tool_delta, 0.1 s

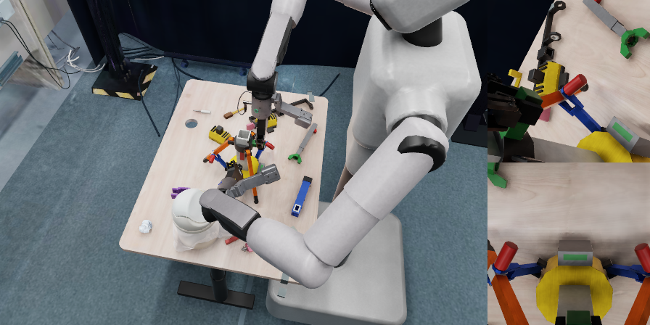R 56 940 774, 0 100 0, -23 0 -97, 18. L -13 995 723, 18 51 84, 40 75 -53, 0. Camera 1121, 0 80 60, 100 0 0

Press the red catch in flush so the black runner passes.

R500500500500500500486 L500500500
